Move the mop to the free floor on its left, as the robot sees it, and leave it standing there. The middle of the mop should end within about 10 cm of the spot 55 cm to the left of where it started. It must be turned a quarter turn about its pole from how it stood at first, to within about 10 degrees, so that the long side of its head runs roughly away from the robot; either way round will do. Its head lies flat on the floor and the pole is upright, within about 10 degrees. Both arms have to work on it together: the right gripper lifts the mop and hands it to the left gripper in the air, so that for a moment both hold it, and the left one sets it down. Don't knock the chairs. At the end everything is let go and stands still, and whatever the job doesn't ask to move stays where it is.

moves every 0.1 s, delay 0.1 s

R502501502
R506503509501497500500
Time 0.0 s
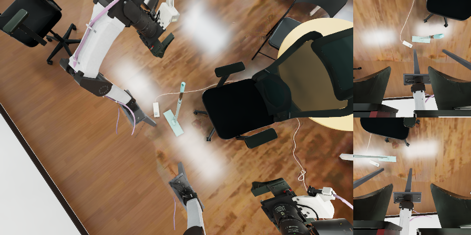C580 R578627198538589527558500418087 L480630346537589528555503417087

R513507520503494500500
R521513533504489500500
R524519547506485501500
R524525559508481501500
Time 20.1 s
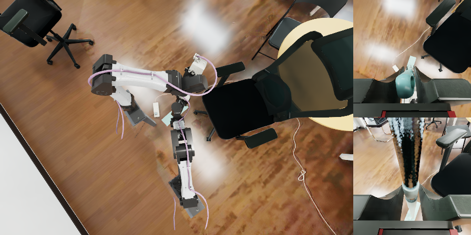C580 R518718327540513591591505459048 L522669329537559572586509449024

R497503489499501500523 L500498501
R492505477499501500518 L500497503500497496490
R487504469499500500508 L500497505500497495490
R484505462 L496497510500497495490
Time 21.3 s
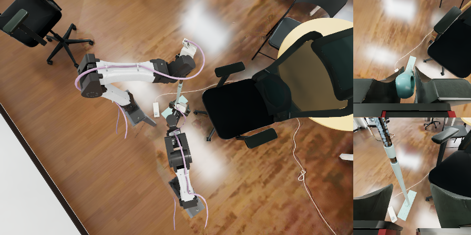C580 R512714309541513590591504459086 L510666347538557573586508449024

R494506493 L477510529499506503490
R494507493 L479508527499506501490
R494507493 L481507526498507500490
R495506494 L483506525498507499490
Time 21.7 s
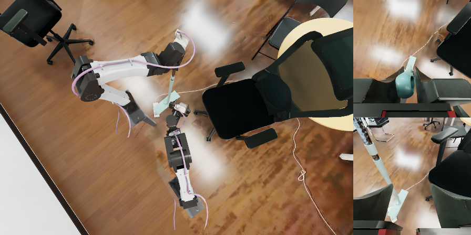C580 R511715308541513590591505458086 L500667359536558573585513448024

R498505496 L484507525497508498490
R500504498 L484507525497508499490
R500503499 L483508525498508499490
R500503499 L483508525498509499490
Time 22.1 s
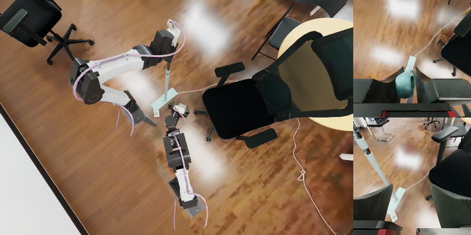C580 R510715307541513590591505458086 L493666369537558572584512447024

R500503499 L483507527499509499490
R500503499 L484507528499509499490
R500503499 L487507529499509500490
R500503499 L488508530499509500490
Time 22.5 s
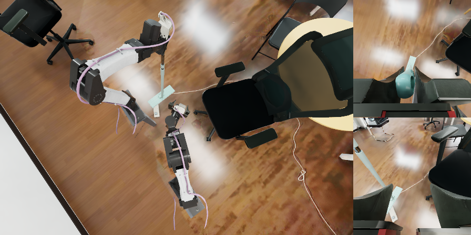C580 R510715307541513590591505458086 L482667380539559571583512445024

R500503499 L489505532499509499490
R500503499 L489500535500509497490
R499503499 L491494537501509496490
R500503499 L493492538502510495490
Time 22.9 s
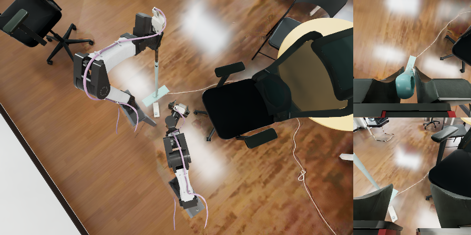C580 R510715307541513590591505458086 L473671390538563568581513443024

R500503500 L494493538503510495490
R500503500 L493500538503510495490
R500502500 L491506538503509496490
R500502500 L497505527502508496490
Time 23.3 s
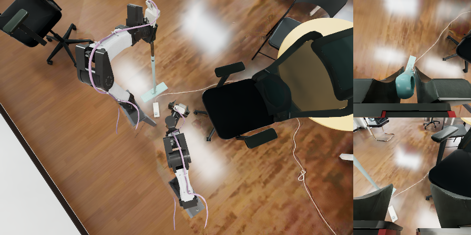C580 R510715307541513590591505458086 L467672399541562567579513440024

R500502500 L496507526502508496490
R500502500 L495509529503508496490
R500502500 L496507527503507495490
R500502500 L498506526503507495490
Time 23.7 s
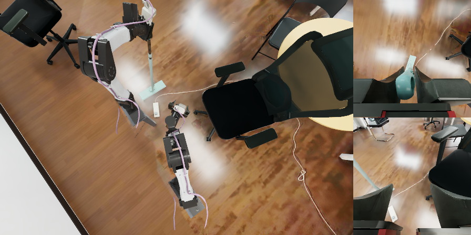C580 R510715307541513590591505458086 L461677406542563566578513438024

L499503524503507495490
R500502500 L499503525504506495490
L502501520504506495490
L504500518504506495490
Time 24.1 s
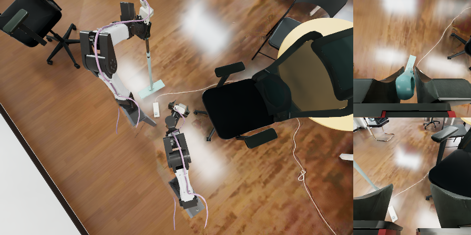C580 R510715307541513590591505458086 L458681411543563565576513437024

L504499518504505495490
L503500518503504495490
L504499516503504495490
L504499515503504495490
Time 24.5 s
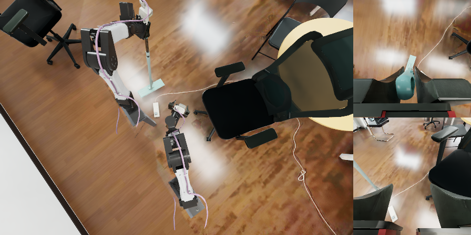C580 R510715307541513590591505458086 L456683414544563564576513436024

L505498513503504495490
L505498514503504495490
L505498515504504495490
L505497514504504495490
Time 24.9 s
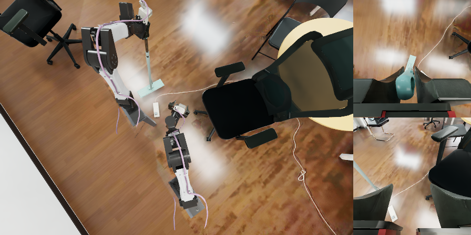C580 R510716307541513590591505458086 L455685415544563564575513436024

L506496513504504495490
L507494511504504495490
L507494511503504495490
L507494511503504495490
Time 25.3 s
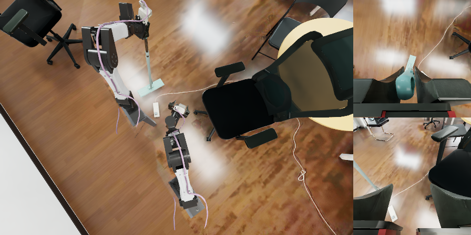C580 R510716307541513590591504458086 L455686416544563564575513435024

L507494511503504495490
L507494508503503496490
L507494504502503496490
L505495502501502497490
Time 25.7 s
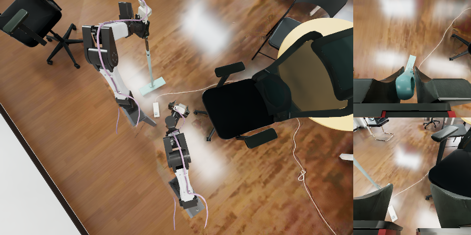C580 R510716307541513590591504458086 L456685418547561564574513434024

L503498501
hold
L499503499
L498504499
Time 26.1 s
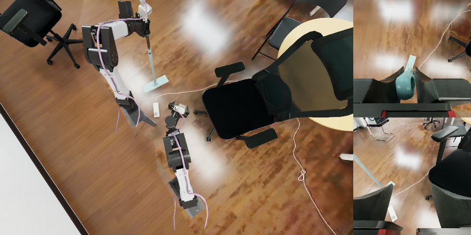C580 R510716307541513590591504458086 L457683419550559564573512432024

L497502499
L498501499
L498501499
hold
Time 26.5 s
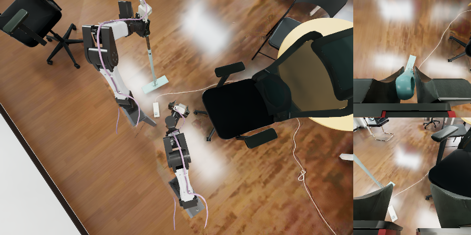C580 R510716307541513590591504458086 L457684419549559564573511433024

hold
hold
hold
hold
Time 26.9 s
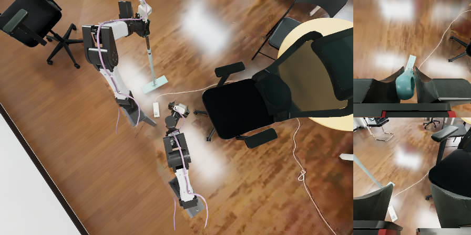C580 R510716307541513590591505458086 L456684419549559564574512434024

hold
L500502499
L500503500
L499507501499501500490
L498510502
L498514503498502500490
L499517504498502500490
L501516504
L502514504
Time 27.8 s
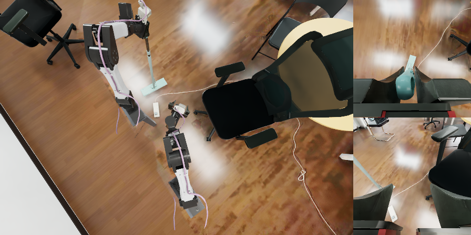C580 R510715307541513590591505458086 L455689419548562563574510434024

L503507504502503499490
L503506503502503499490
L503508501501503499490
L503512499
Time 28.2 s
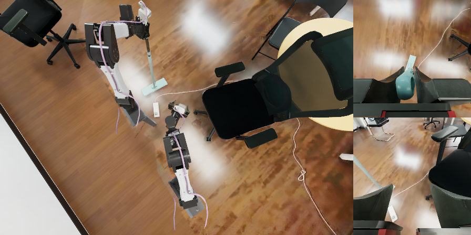C580 R510715307541513590591505458086 L455691420548560563574510434024

L503516497
L502518495
L502518494
L502516493
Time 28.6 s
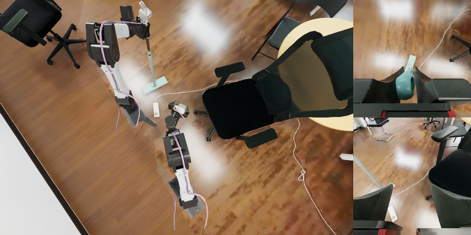C580 R510715307541513590591505458086 L455692421549560564573511433024

L502515493
L502514493
L502513492
L502513492498501500540
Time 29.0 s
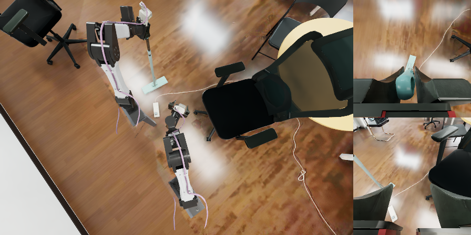C580 R510715307541513590591505458086 L455693422549559564573511433024

L502513491497501500540
L502516489496501500540
L502519485493500499525
L502518486493500499520
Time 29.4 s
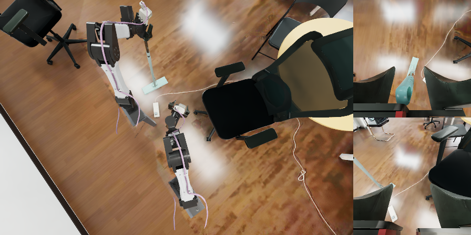C580 R510715307541513590591505458086 L455692423549558565572515433078

L502513490494500499509
L502509494496500498500
L502506496497500498500
L502505497
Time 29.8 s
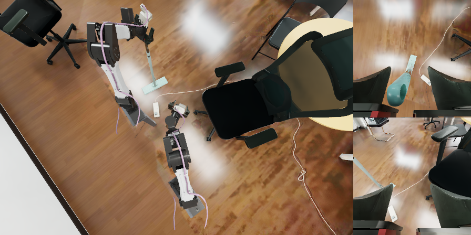C580 R510715307541513590591505458086 L455695420549560563572512432086

L502504498
L501504499
L500504499
L500504499
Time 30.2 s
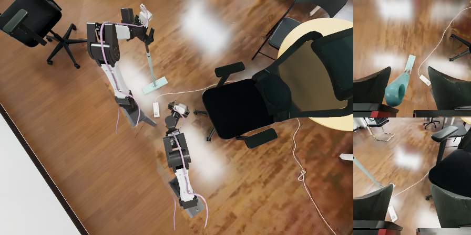C580 R510715307541513590591505458086 L456695420550560563573511432086

L500504499
L500503499
L500503499
L500503499
L500503500
L500503499
hold
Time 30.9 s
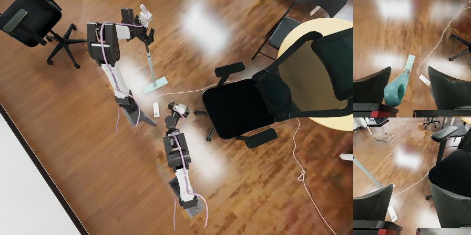C580 R510715307541513590591505458086 L456696420550560562573510432086

hold
hold
L497496496
L494492493
L487482486
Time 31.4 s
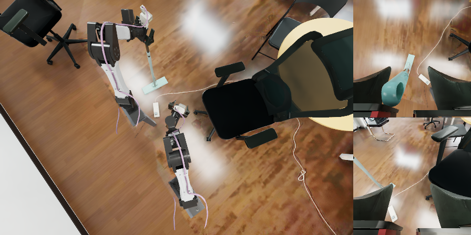C580 R510715307541513590591505458086 L455697419550561561573509432086

L482470482
L479452483507501501500
L479440486511501501500
L481441487511502501500
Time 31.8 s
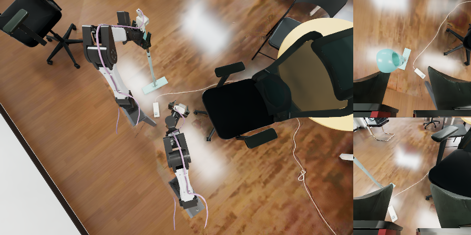C580 R510715307541513590591505458086 L450695410549565558574504433086

L482447486509502501500
L486457489508502501500
L489463493508503501500
L494472497507503501500
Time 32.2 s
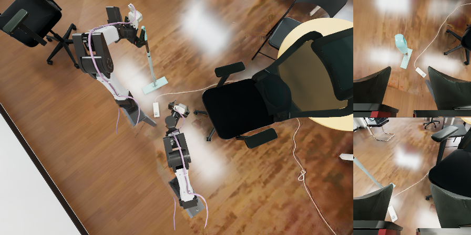C580 R510715307541513590591505458086 L445684405549564560574506433086

L496477501507502501500
L498478503507502501500
L498478503507501501500
L498478504507501501500
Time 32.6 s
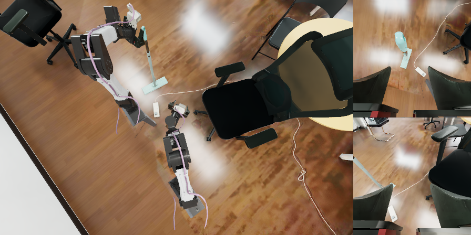C580 R510715307541513590591505458086 L444683404550564559573505432086

L497478504507501501500
L498481504506501501500
L499487503504501501500
L500493503
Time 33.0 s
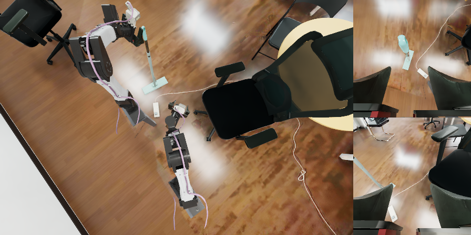C580 R510715307541513590591505458086 L443679404550561561573509432086

L499495503
L500495503
L500495503
L500495503
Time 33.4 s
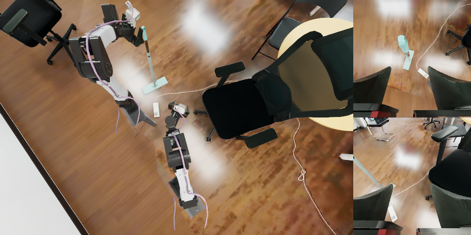C580 R510715307541513590591505458086 L443678404550561561572509432086

L500496503
L500498502
hold
hold
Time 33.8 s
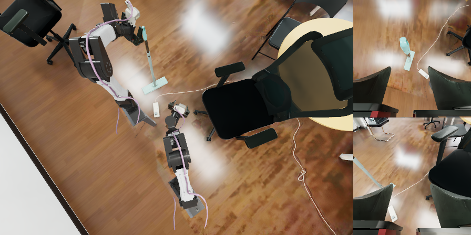C580 R510715307541513590591505458086 L443677405550561562572510432086

hold
hold
hold
hold
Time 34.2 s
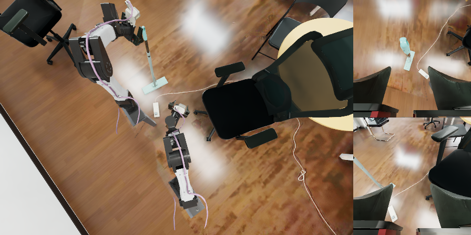C580 R510715307541513590591505458086 L443677405550561562572510432086

hold
hold
hold
hold
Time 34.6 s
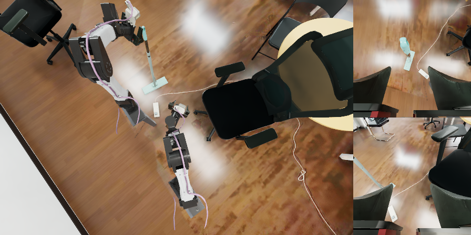C580 R510715307541513590591505458086 L443677405550560562572510432086

hold
hold
hold
hold
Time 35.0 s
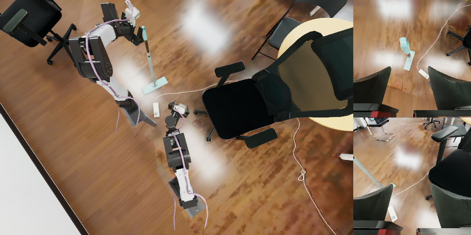C580 R510715307541513590591505458086 L443677405550560562572510432086

done
